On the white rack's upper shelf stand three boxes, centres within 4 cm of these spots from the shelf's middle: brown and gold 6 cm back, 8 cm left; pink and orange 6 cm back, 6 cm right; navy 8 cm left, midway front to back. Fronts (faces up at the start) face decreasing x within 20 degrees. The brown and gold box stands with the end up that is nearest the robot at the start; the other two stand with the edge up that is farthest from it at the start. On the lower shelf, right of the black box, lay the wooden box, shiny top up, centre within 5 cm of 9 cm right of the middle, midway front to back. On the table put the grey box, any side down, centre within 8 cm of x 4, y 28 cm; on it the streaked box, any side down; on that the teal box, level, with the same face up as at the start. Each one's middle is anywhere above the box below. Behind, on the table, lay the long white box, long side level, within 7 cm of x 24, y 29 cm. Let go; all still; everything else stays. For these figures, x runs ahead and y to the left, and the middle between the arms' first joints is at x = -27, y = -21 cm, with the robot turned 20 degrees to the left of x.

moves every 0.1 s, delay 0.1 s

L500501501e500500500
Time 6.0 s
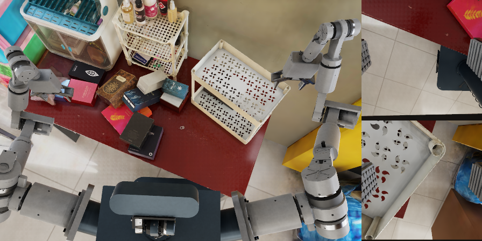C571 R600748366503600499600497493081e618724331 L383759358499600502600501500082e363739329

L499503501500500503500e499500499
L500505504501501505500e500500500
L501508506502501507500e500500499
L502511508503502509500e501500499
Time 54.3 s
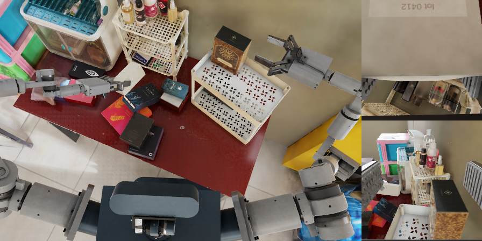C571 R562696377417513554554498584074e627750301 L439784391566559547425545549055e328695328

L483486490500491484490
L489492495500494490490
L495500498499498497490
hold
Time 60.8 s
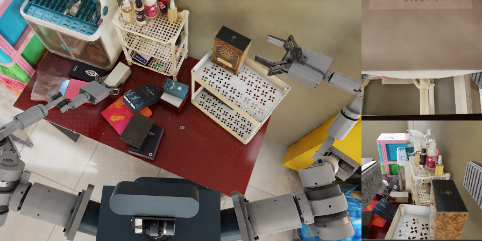C571 R562696377417513554554498584074e627750301 L418825414544558569416501554072e340739309

L478461464500499496500
L480461463501499492500
L482462462503499488500
L485463462503498485500
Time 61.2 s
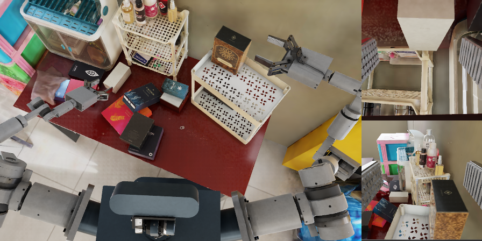C571 R562696377417513554554498584074e627750301 L411809399549553570416507553072e326735294

L485463460503498483500
L485465460503498483500
L485464460503498484500
L486463460503498484500
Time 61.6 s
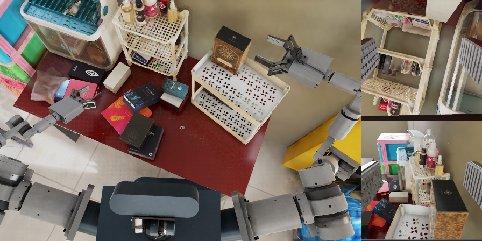C571 R562696377417513554554498584074e627750301 L405792383558535573419526552072e315727276

L486464461503498483500
L486463460503498483500e488474470
L491481478501499491500e493484486
L497500493
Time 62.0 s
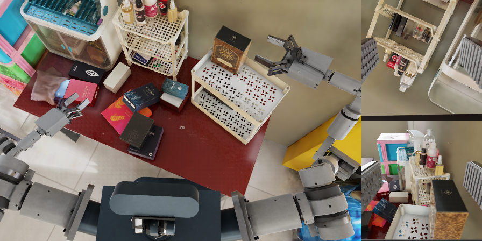C571 R562696377417513554554498584074e627750301 L399775369563517576426543552072e309719262

hold
hold
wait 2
L504507496498499496500e503506498
L514524484491496485500e511520494
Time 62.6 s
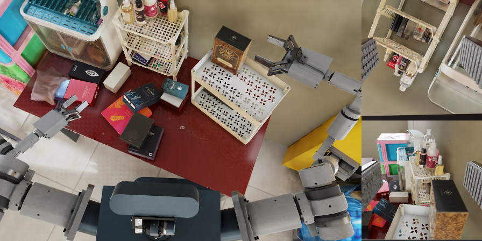C571 R562696377417513554554498584074e627750301 L399776367563516576427545551072e310719261

L527542468483493472500e522536489
L540554454478491464500e532546484
L549558446475489461500e541550482
L556554441475489461500e547549481
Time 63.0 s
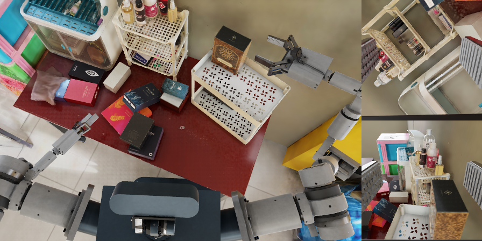C571 R562696377417513554554498584074e627750301 L411793352560512579451583525072e319733256

L556543444479491465500e547542482
L546529455484493474500e539531486
L531517470490496484500e525518491
L513505488496498494500e510507497
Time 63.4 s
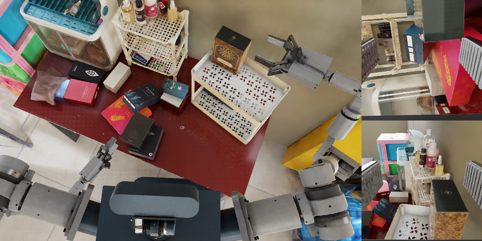C571 R562696377417513554554498584074e627750301 L431809331555511583492599493072e336749249

L503501498
hold
hold
hold
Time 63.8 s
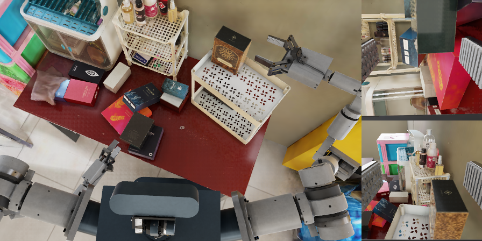C571 R562696377417513554554498584074e627750301 L433810329553511584494599490072e338750248

L502504504501500500494
L504507509501500500494
L506508510500501500495
L505508509
L505507508
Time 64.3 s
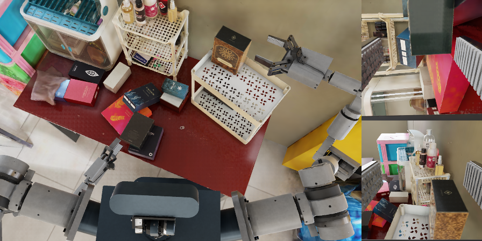C571 R562696377417513554554498584074e627750301 L434813332554511584494599491065e340752250

L505506507
L504504505
L504502505
L504501506
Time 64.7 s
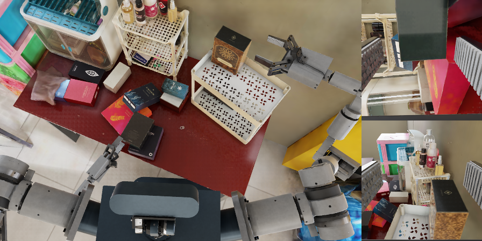C571 R562696377417513554554498584074e627750301 L435815334554511584494599491065e342754252

L503501506
L503500506
L504500505
L503500505
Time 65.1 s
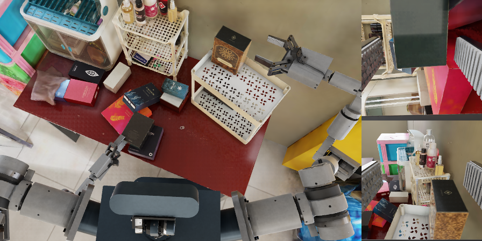C571 R562696377417513554554498584074e627750301 L437816336554511584494599491065e343755254

L503500504
L502500504
L502501503
L502501503
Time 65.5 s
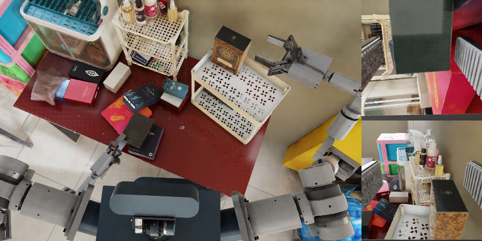C571 R562696377417513554554498584074e627750301 L438816338554511584494599491065e344756255

L502500503
L502500502
L502500502
L501500502
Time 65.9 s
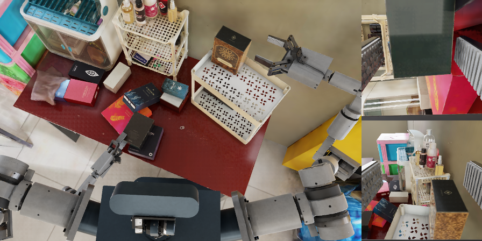C571 R562696377417513554554498584074e627750301 L439816339554511584494599491065e345756255

L501500502
L501500502
L501500502
L502500502
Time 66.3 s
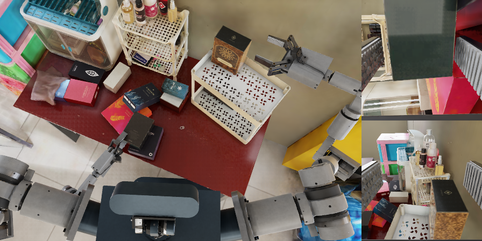C571 R562696377417513554554498584074e627750301 L439816340554511584494599491065e345756256

L502500502
L501500502
L501500502
L501501502
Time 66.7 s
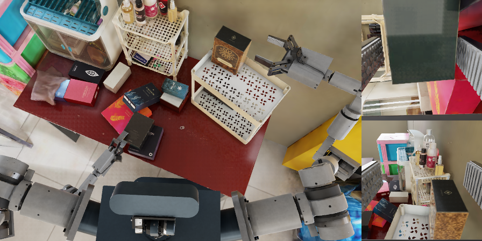C571 R562696377417513554554498584074e627750301 L440816341554511584494599491065e345757256

hold
hold
hold
hold
L501500500500500500460
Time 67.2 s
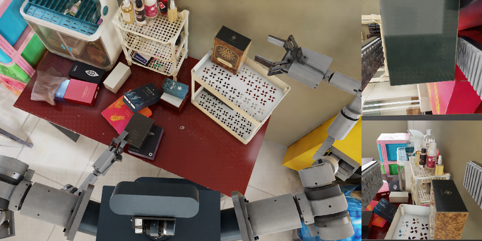C571 R562696377417513554554498584074e627750301 L440816341554511584494599491065e346757257

L500500500500500500460
L500500500500500500460
L501500500500500500462
L500501500500500501463
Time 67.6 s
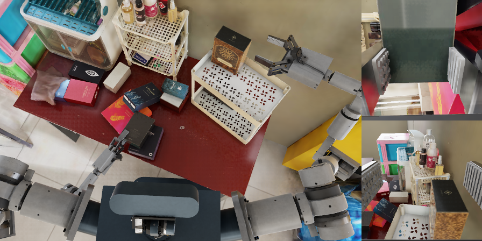C571 R562696377417513554554498584074e627750301 L440815342554510584496600491038e346757257

L500500500500500501463
L500501500500500501463
hold
hold
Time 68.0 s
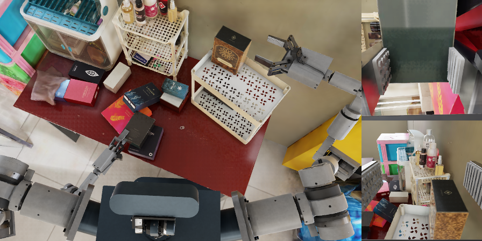C571 R562696377417513554554498584074e627750301 L440815342553510584496600491038e345756256

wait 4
L501478491
L502455483
L493451481499498502490
L484452482500497505490
L472456485500495510490
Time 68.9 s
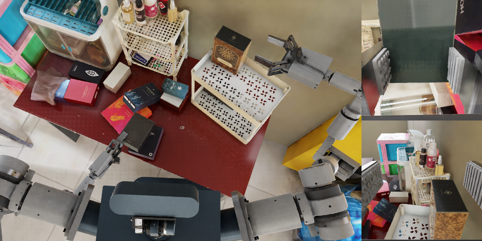C571 R562696377417513554554498584074e627750301 L440800335553513584489599491038e338750246

L464458488500493515490
L477478494500495508490
L492493499
hold
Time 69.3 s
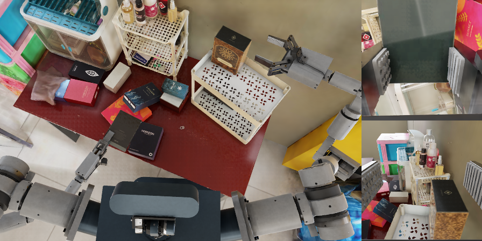C571 R562696377417513554554498584074e627750301 L429787331545520587474596492038e333739231

hold
hold
hold
hold
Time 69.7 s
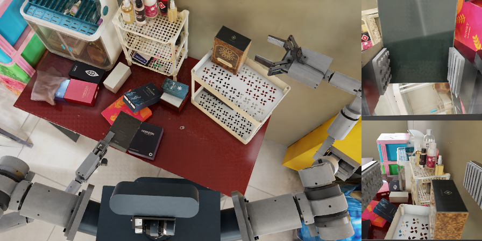C571 R562696377417513554554498584074e627750301 L429787331545520587475596491038e333739231

L497501503502501504490e499500501
L486503511508502514490e496499504
L471506521516503527490e494498506
L459508529521504538490e491497508
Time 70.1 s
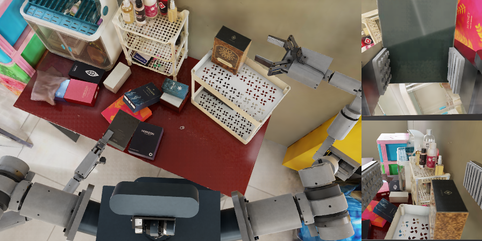C571 R562696377417513554554498584074e627750301 L425788335544518588460592501038e332739232

L450509534523504545490e490496509
L447509534522504546490e490495509
L444508534521503546490e490495509
L447506530518502542490e491496508
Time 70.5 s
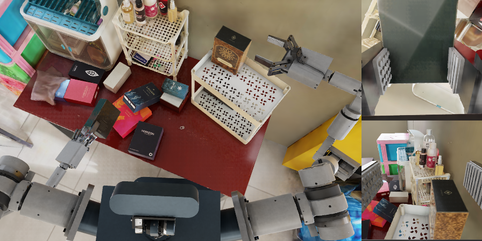C571 R562696377417513554554498584074e627750301 L405792349541513590416543532038e328737236

L457503524513501533490e493496506
L474501514507500518490e496498504
L490500505503500506490e498499502
hold
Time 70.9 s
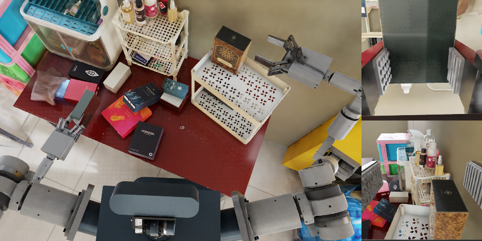C571 R562696377417513554554498584074e627750301 L391794358538513592407502538038e326736238

hold
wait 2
L500506500
L500512500501500500490
L500514501502500499490
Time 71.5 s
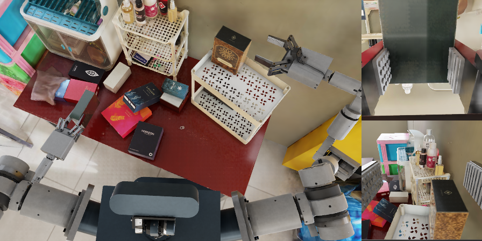C571 R562696377417513554554498584074e627750301 L390796358538512592408500538038e326737239

L500514501
L500514500501500499490
L500513500
L501512500501501499490
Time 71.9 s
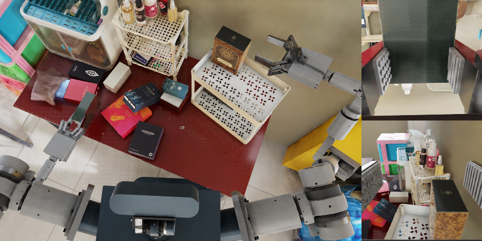C571 R562696377417513554554498584074e627750301 L390802358538510592408501538038e329741242

L501508501
L500508501
L500508500501500500490
L500508500
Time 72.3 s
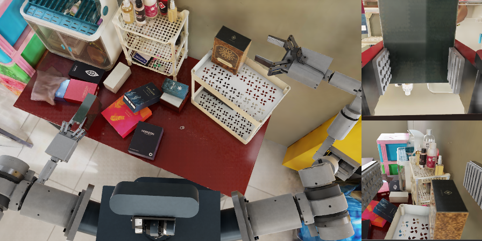C571 R562696377417513554554498584074e627750301 L390805358539508592408501539038e330743244

L500507500
L500506500
L500506500
L500506501501500499490
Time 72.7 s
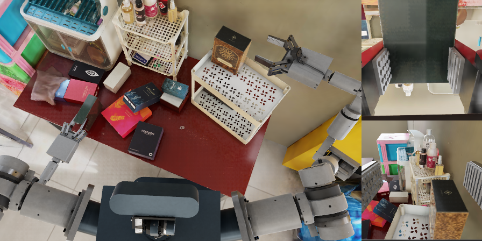C571 R562696377417513554554498584074e627750301 L390808358539508592408501539038e332745245

L500505501
L501505500
L501504500
L500504500
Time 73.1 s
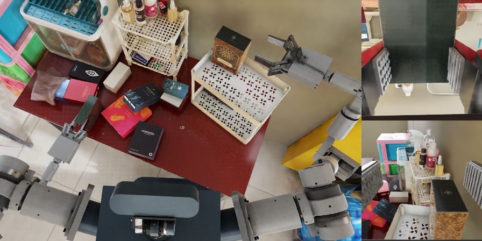C571 R562696377417513554554498584074e627750301 L390810358539507592408501539038e333747246

L500503500
L500503500
L500503500
L500502500
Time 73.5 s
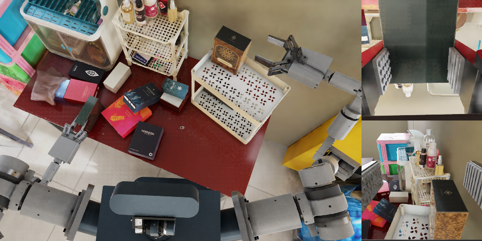C571 R562696377417513554554498584074e627750301 L390812358539507592408501539038e334747247

L500502500
L500502500
L500503500
L500503500
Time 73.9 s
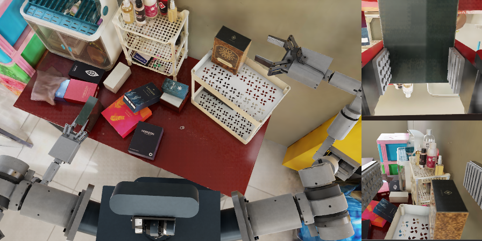C571 R562696377417513554554498584074e627750301 L390813358539507592408501539038e334748247

L500502501
L500502500
L500502500
L500503500501500500490
